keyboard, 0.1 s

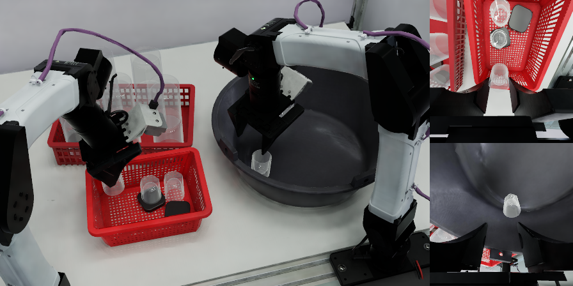R 80 779 757, 10 98 20, 71 7 -70, 63. L -195 767 656, 34 93 12, 30 1 -95, 39. Camera 885, 0 72 69, 100 0 0

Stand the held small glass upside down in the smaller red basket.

R> x1 L> x39
